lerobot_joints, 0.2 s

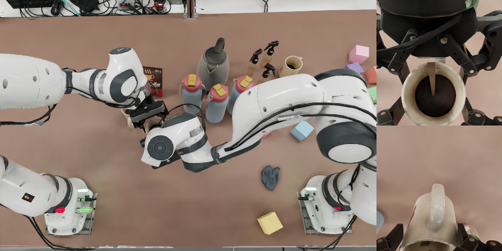R joints 53 33 25 -102 -57 136 -89, 229 151 123, 43 16 -89, -40 92 -3, 79. L joints -25 4 -20 -139 -30 130 133, 259 164 127, -38 -18 -91, -40 92 -2, 79. Camera -89 8 1036, 36 2 -93, -1 -100 -2
{"right_j1.pos": 53.4, "right_j2.pos": 33.1, "right_j3.pos": 25.4, "right_j4.pos": -101.9, "right_j5.pos": -56.9, "right_j6.pos": 135.9, "right_j7.pos": -88.5, "right_grip.pos": 92, "left_j1.pos": -25.2, "left_j2.pos": 3.5, "left_j3.pos": -19.7, "left_j4.pos": -138.9, "left_j5.pos": -29.6, "left_j6.pos": 130.0, "left_j7.pos": 133.4, "left_grip.pos": 92}

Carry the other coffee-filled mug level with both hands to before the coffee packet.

{"right_j1.pos": 49.6, "right_j2.pos": 34.6, "right_j3.pos": 25.5, "right_j4.pos": -98.8, "right_j5.pos": -54.6, "right_j6.pos": 137.6, "right_j7.pos": -93.8, "right_grip.pos": 45, "left_j1.pos": -23.6, "left_j2.pos": 8.2, "left_j3.pos": -18.0, "left_j4.pos": -131.4, "left_j5.pos": -25.7, "left_j6.pos": 124.7, "left_j7.pos": 133.2, "left_grip.pos": 46}
